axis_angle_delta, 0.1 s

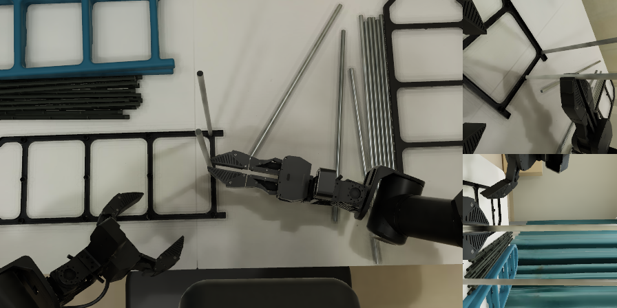R 310 47 125, 20 98 -1, 98 -20 0, 8. L 228 146 67, 52 -56 -64, -74 -67 -1, 108. Camera 158 21 1156, 17 0 -99, -2 -100 0

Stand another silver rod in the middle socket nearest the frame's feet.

right position: 0.0 0.0 -0.2; gripper: 0.0
left position: 0.0 0.0 0.0; gripper: 10.8
